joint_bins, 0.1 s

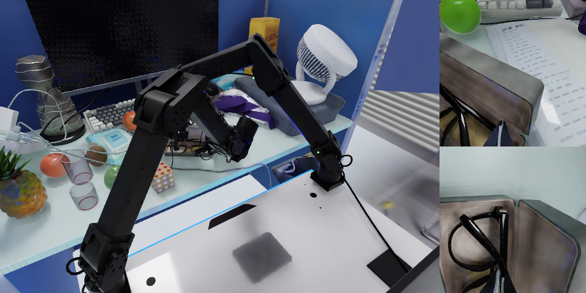R joints 47 132 108 -62 22 -12, 366 -11 43, 32 -21 -93, 78 -50 38, 5. L joints -67 130 75 8 -61 -44, 324 -86 36, 93 3 -38, 3 -100 -1, 0. Camera -308 239 535, 69 -41 -59, -51 -86 0

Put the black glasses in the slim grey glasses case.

128 129 126 130 128 128 6 129 129 127 130 128 129 0
